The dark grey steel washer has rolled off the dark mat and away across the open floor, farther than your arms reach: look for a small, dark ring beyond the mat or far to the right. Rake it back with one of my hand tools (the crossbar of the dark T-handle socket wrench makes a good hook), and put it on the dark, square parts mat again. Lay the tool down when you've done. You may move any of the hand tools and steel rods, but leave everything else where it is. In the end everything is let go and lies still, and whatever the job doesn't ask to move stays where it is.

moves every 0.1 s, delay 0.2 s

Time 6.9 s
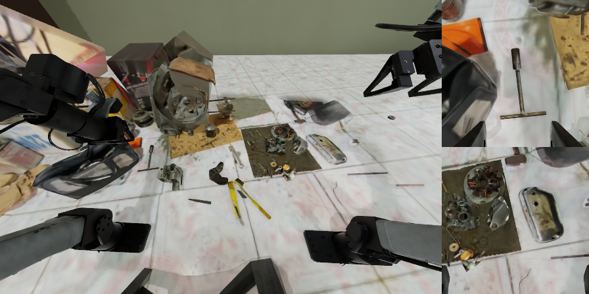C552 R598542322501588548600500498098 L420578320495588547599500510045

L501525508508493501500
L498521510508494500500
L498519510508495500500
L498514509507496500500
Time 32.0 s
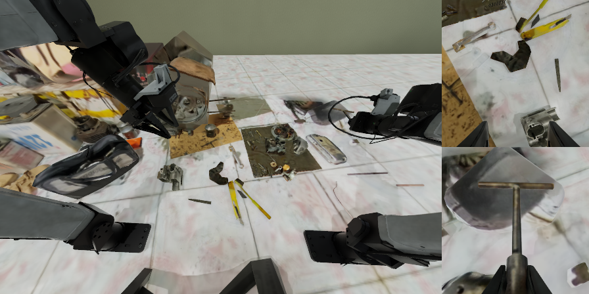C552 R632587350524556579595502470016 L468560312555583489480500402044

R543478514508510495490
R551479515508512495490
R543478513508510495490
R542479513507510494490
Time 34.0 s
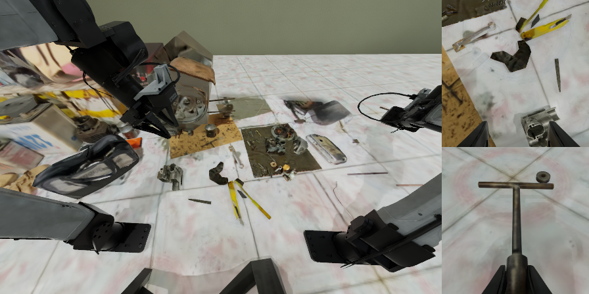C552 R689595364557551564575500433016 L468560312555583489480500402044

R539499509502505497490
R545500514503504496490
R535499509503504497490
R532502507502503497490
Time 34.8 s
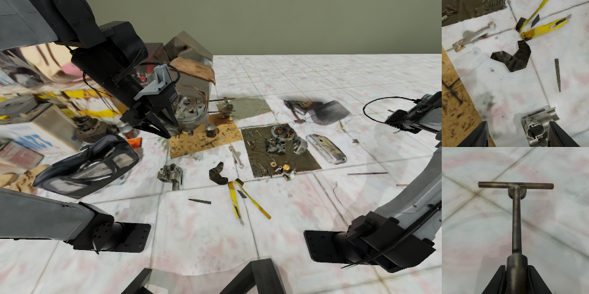C552 R709604370562550561570500428016 L468560312555583489480500402044

R521495504502502498490
R518494504502502497490
R516493504502501497490
R515492503502501497490
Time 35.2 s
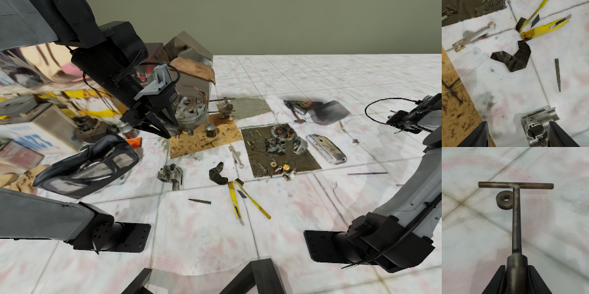C552 R716606372563549560568500427016 L468560312555583489480500402044

R515492502502501497490
R516492502502501497490
R515491503502501497490
R512490502502501497490
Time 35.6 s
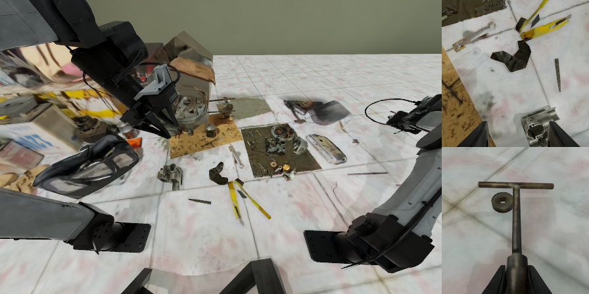C552 R718608373564550559568500427016 L468560312555583489480500402044

R508489501502501497490
R507488501502501497490
R507487501502501497490
R507487501502501497490
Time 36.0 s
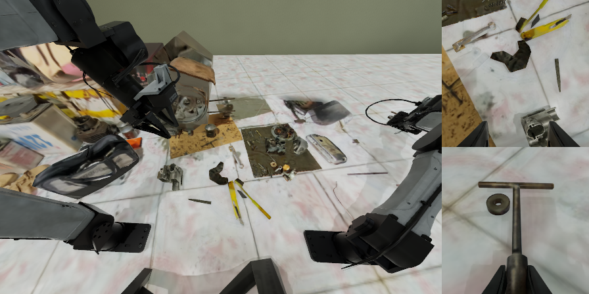C552 R720609373564550559568500426016 L468560312555583489480500402044

R507487501503501496490
R508486501503501496490
R508486501503501496490
R508486502503501496490
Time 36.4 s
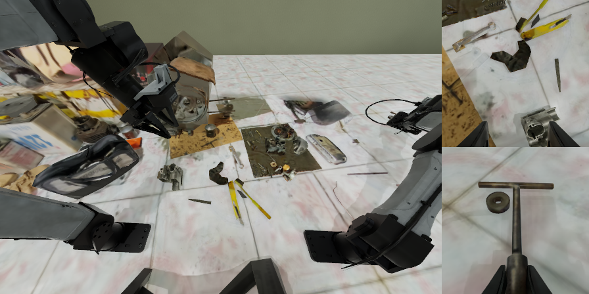C552 R719609373563550559568500426016 L468560312555583489481500402044

R508486502503501496490
R508486502503501496490
R508486502503501496490
R508486502503501496490
R507487501503501496490
R506490500502501497490
R504494499
R503494500
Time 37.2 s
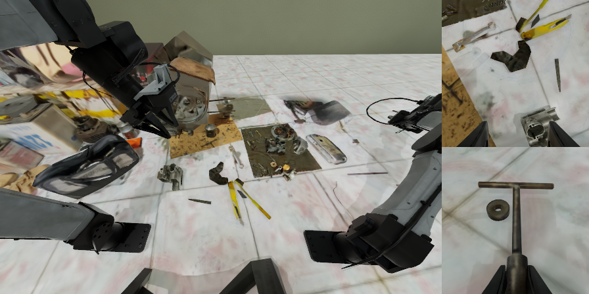C552 R720607374564549559568500426016 L468560312555583489481500402044

R503495500
R503495500
R503495500
R503495500
R503495500
R503495500
R502495501
R501496501
R500497501
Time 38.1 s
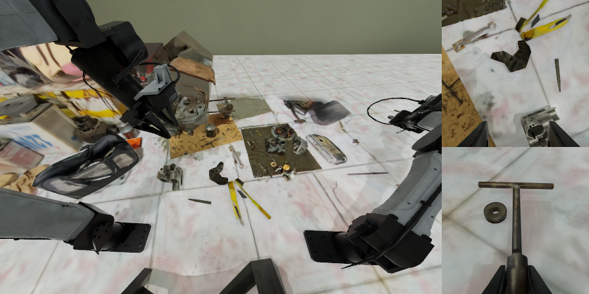C552 R721607374565548559567500426016 L468560312555583489481500402044

hold
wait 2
R503509505
R507518509499499501490
R507525509498499503490
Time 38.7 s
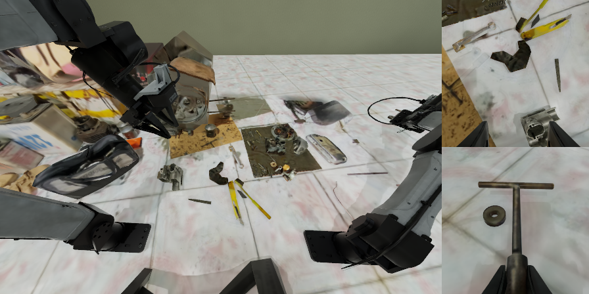C552 R722606374566547559567500426016 L468560312555583489481500402044

R501534504495499506490
R489531494493499508490
R482522487493499508490
R474512479494499507490
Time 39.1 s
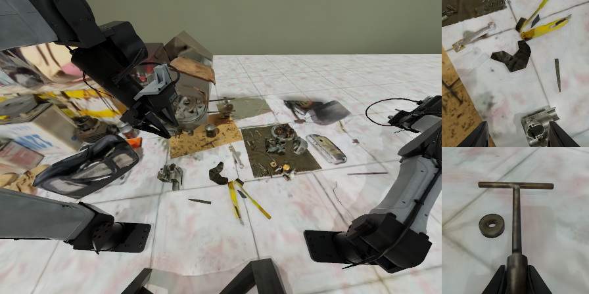C552 R725610377566545560567500426016 L468560312555583489481500402044

R468496473494499507490
R463494469493499508490
R462494467493499508490
R472495475495499506490
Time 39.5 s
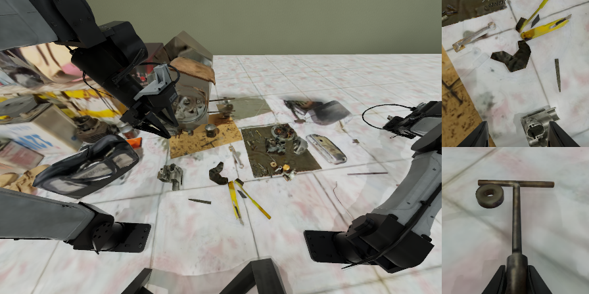C552 R718614371564552557567500426016 L468560312555583489481500402044

R471495474495499506490
R469494472494499507490
R471494475495499506490
R471494475494499507490
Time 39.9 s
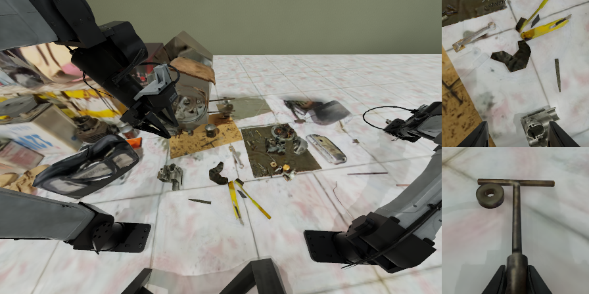C552 R710613363561557555567500426016 L468560312555583489481500402044

R472494476495499506490
R471494475495499506490
R476495480495499506490
R479495483496499505490
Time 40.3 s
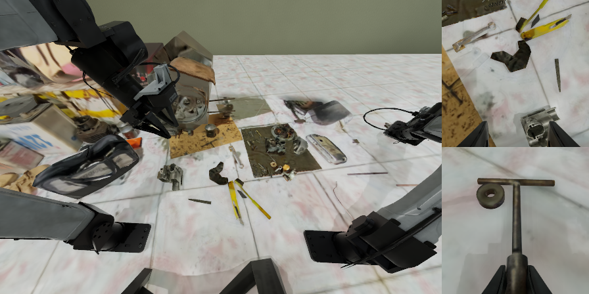C552 R703612356559561553567500425016 L468560312555583489481500402044

R481495484496499505490
R480495483496499505490
R481495485496499505490
R482495486497499504490
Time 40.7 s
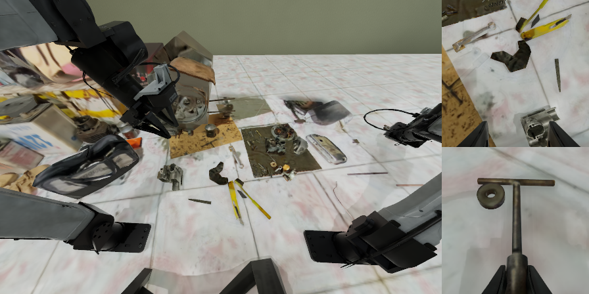C552 R700611353557564551567500425016 L468560312555583489481500402044

R483496486497499504490
R483496486497499504490
R483496486497499504490
R485496488497499504490
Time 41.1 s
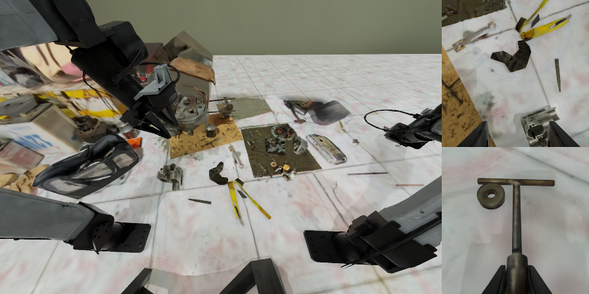C552 R697611350557566550566500425016 L468560312555583489481500402044

R487496490497498503490
R489496492497498503490
R489496492498499503490
R489496492498499503490
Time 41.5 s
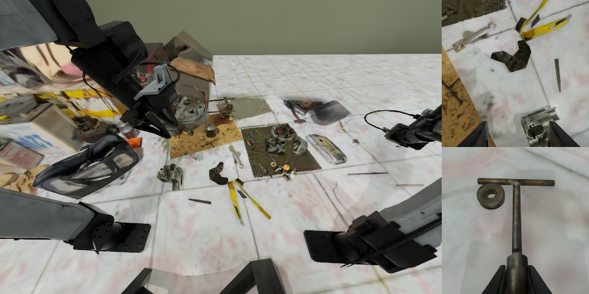C552 R696611349556566550566500425016 L468560312555583489481500402044

R489496492498499503490
R489497492497499503490
R489496492497499503490
R491497494498499503490
R493498495
R493498496
R494498496
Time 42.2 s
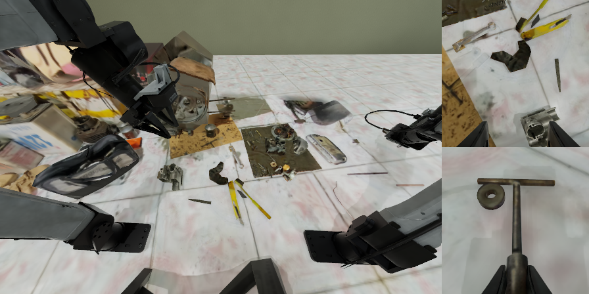C552 R695610348555567549566500425016 L468560312555583489481500402044

R494498496
R494498496
R494498496
R494498495
R494498496
R496498497
R497499499
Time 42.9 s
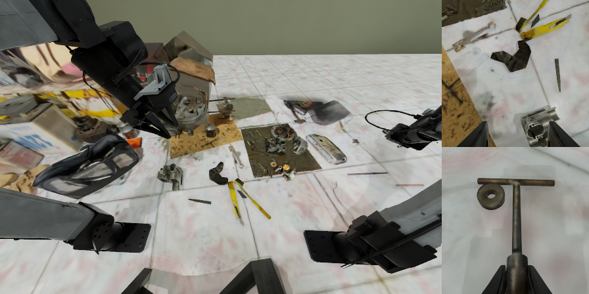C552 R694610347555568548566500425016 L468560312555583489481500402044

R497499500
R497499500
R497499499
R497499500
R497499500
R497499499
R510492504504500495490
R523485509509501490490
R535486508512502486490
R542490506513503484490
R533499505510502488490
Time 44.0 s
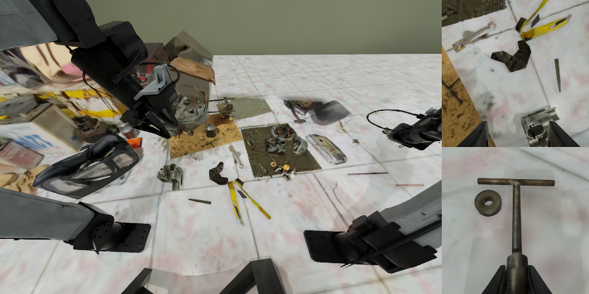C552 R696608347557565550565500424016 L468560312555583489481500402044

R527510504507502491490
R520512505505501493490
R519511505504501494490
R518511504504501495490
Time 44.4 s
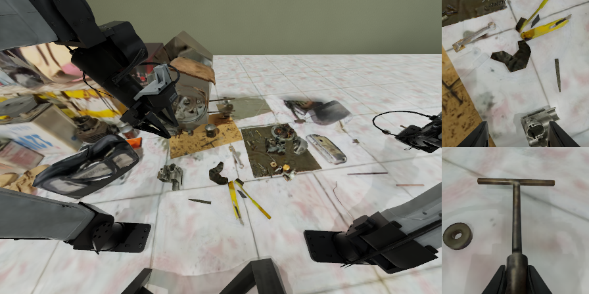C552 R705608346565555552562500422016 L468560312555583489481500402044

R516507504503501495490
R513507505503501496490
R510508506502500497490
R509510507502500497490
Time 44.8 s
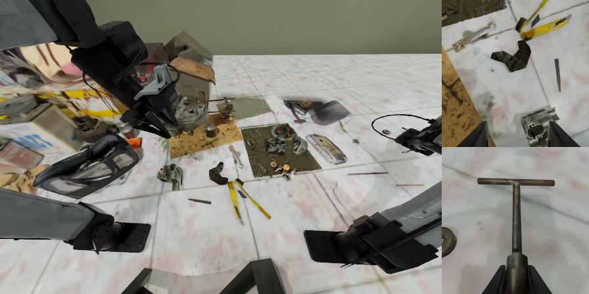C552 R709611345567553551561500421016 L468560312555583489481500402044

R508513507
R508514506
R507513506
R507509506
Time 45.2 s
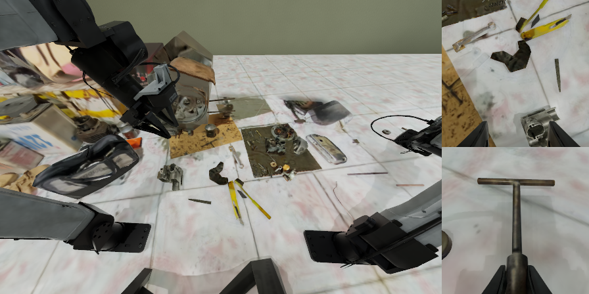C552 R710613346568552552561500420016 L468560312555583489481500402044

R507505506
R506503506
R506503505
R506504505
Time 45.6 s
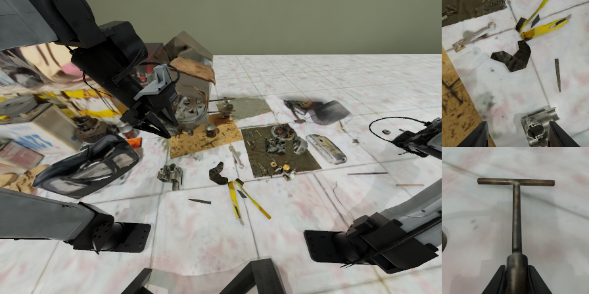C552 R710614346568552552561500420016 L468560312555583489481500402044

R505505505
R505505505
R505505505
R505505505
R505505504
R504505504
R502503502
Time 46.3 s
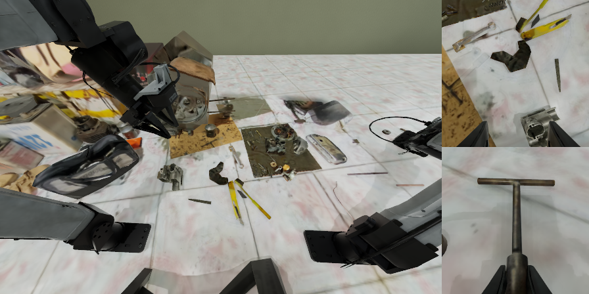C552 R711614347568551552561500420016 L468560312555583489481500402044

R502500502
R502501502
R502501502
R502501502
R502501502
R502501502
R501501501
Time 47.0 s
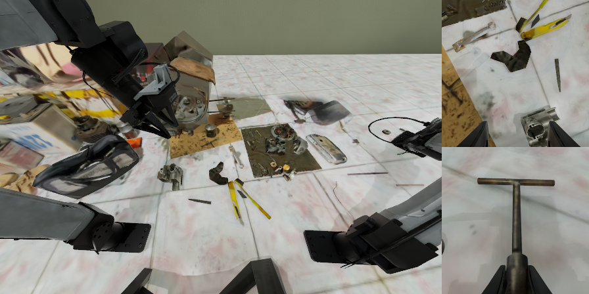C552 R711615347569551552561500420016 L468560312555583489481500402044

hold
hold
hold
hold
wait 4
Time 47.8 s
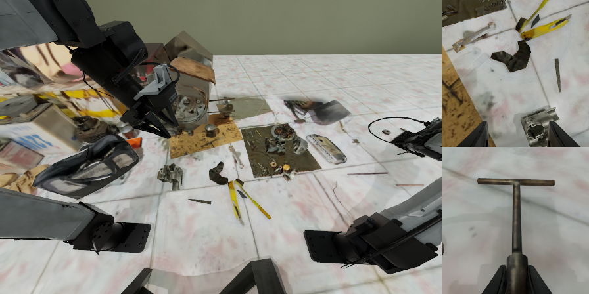C552 R712615347569550552561500420016 L468560312555583489481500402044

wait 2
R500500500499500501520
R500500500499500501520
R500501500499500501518
R497506498
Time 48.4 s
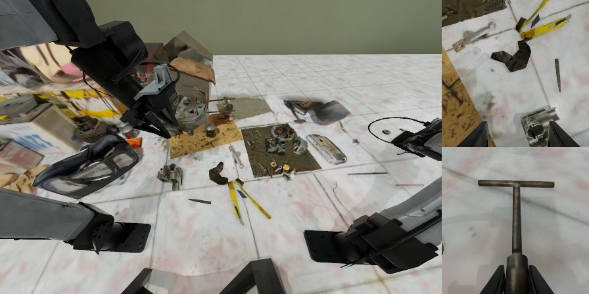C552 R712615348569549553561500420026 L468560312555583489481500402044

R495509497498500503500
R495510497498500503500
R495510497498500503500
R495500497496500506500
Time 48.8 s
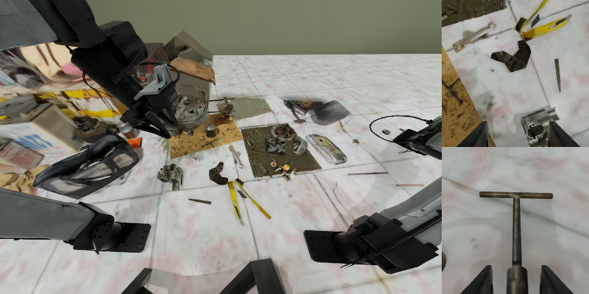C552 R713613348570548553561500420035 L468560312555583489481500402044

R495490496494500509500
R494482497492499511505
R492476497491499512505
R486477501489498514506
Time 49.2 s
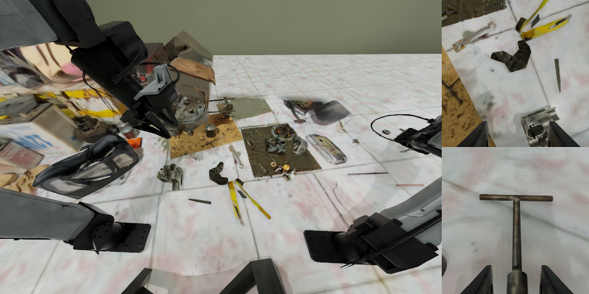C552 R714612349569550553561500420036 L468560312555583489481500402044

R482481505489497515500
R475494511487496516506
R468507515486494518500
R467516512487495516500
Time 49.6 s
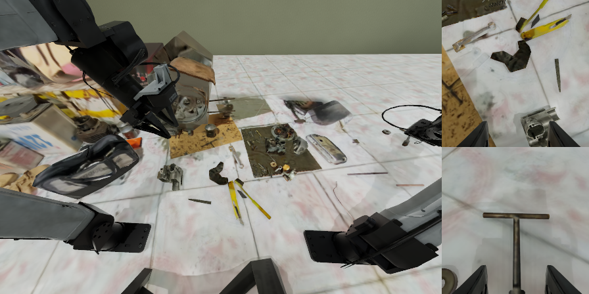C552 R716603351565557550561500421044 L468560312555583489481500402044

R466527511486495517500
R468538505485496517500
R472539504485496517500
R474533501487497515500
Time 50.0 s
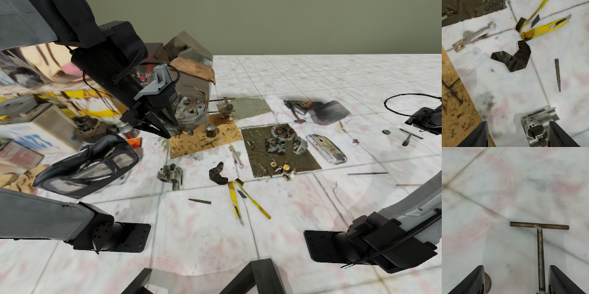C552 R712597358559563550565500424047 L468560312555583489481500402044

R475527501489497513506
R476523501490497512506
R477523502490497511500
R477523503490497511500
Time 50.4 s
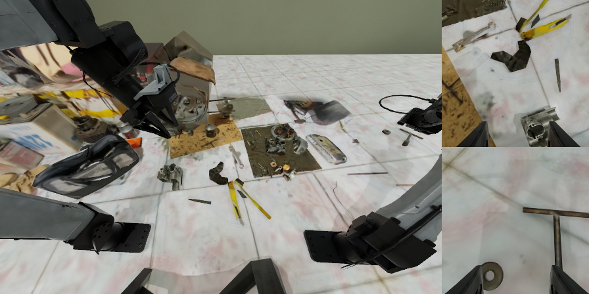C552 R709601360553571547566500425051 L468560312555583489481500402044

R476525502490497511500
R476524500490497511500
R478523497491498510500
R481521495492498509500
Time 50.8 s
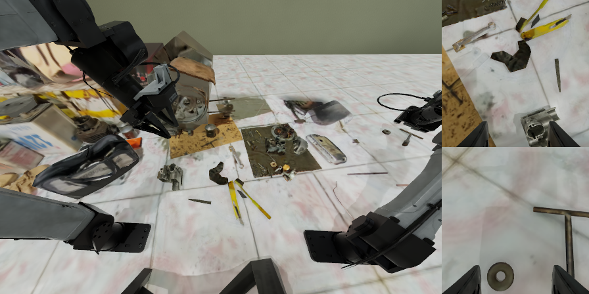C552 R708602363550574546568500426052 L468560312555583489481500402044

R482520494493498508500
R483519495493498507500
R484519495493499507500
R484519495494499507500
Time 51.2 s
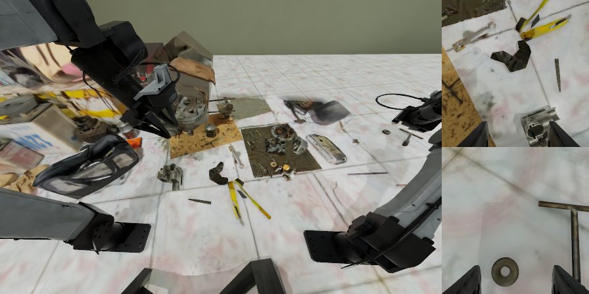C552 R707603363548576545568500427052 L468560312555583489481500402044

R485518496494499507500
R485518496494499506500
R485518496494499506500
R485518496494499506500
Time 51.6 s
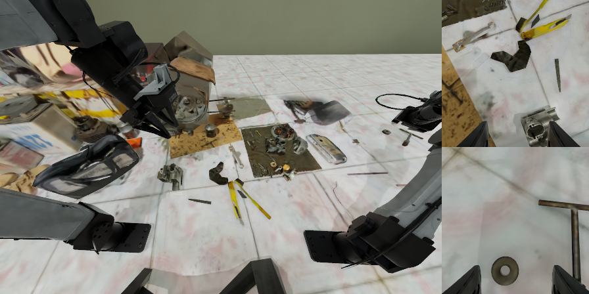C552 R706603363548576544568500427052 L468560312555583489481500402044

R484518496494498507500
R484518496494498507500
R484518496494498507500
R485518496494499506500
R485518496494499506500
R486516496495499506500
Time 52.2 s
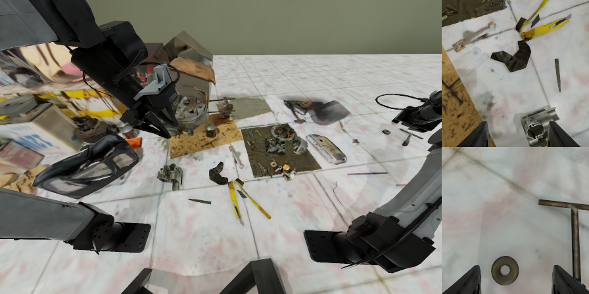C552 R706603363547576544568500427052 L468560312555583489481500402044

R487515496495499505500
R488515496495499505500
R488514496495499505500
R488514496495499505500
R488514496495499505500
R489514497496499505500
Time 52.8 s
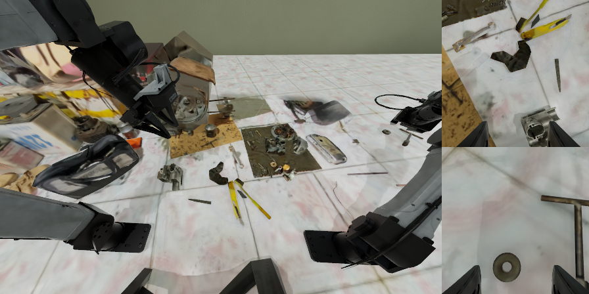C552 R705604363547577543568500427052 L468560312555583489481500402044

R489514497496499505500
R489513497496499504500
R489512497496499504500
R489512497496499504500
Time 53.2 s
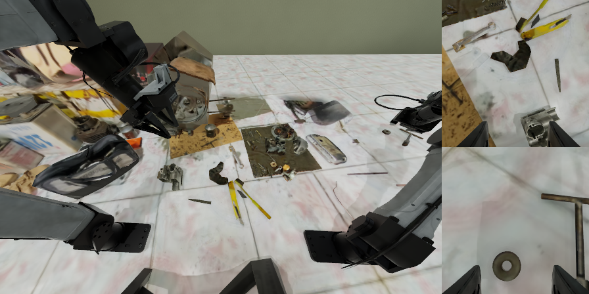C552 R705604363546577543568500427052 L468560312555583489481500402044

R489512497496499504500
R489520500496499504500
R489526502496499504500
R489531504496499504500
R491531504496499504500
R493527502497499503500
R495521501498500503500
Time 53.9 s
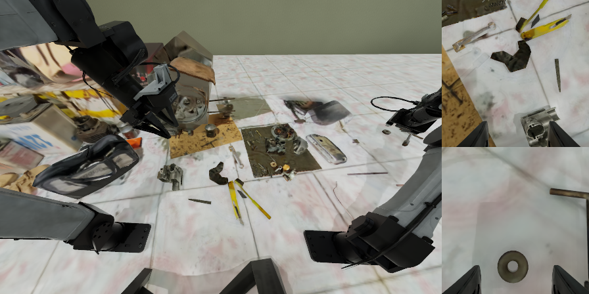C552 R704608364545579543569500428052 L468560312555583489481500402044

R497514502
R497514502
R497516502
R497514502
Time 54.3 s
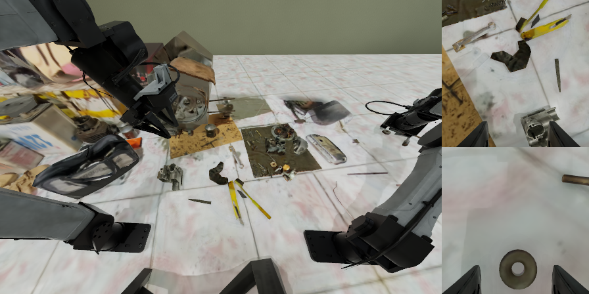C552 R703613364543580542569500428052 L468560312555583489481500402044

R497510502
R497507502
R496507501
R496507501
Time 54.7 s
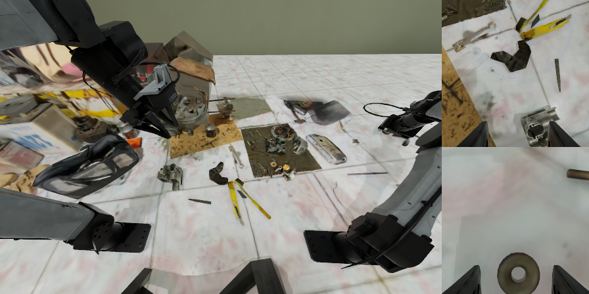C552 R704616365543580542569500428052 L468560312555583489481500402044

R495507500
R495507500
R495507500
R495507500
R495507500
R495507500
R495507500
R495507500
R495507500
R495507500
R495507500
R495507500
R496507499
R496507499
R497507498
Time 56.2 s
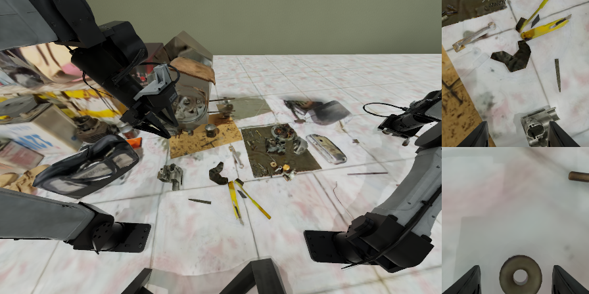C552 R704616365544580542570500428052 L468560312555583489481500402044

R497507498
R497507498
R497507498
R497507498
R497507498
R497506498
R497507497498500501460
R497507497498500501460
R497507496498500501466
R498507495498500502473
